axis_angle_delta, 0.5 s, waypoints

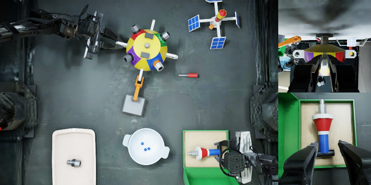R -132 -248 47, 3 62 -78, 100 0 4, 36. L 226 78 62, -22 -93 -29, 97 -23 0, 8. Camera -2 2 907, 8 1 -100, 0 -100 -1

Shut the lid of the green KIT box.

right position: -0.8 -1.5 7.5; rotation: -0.09 0.39 -0.92 22.3; gripper: 3.6
left position: 0.0 0.0 0.0; rotation: 0.21 -0.96 0.16 0.2; gripper: 0.0
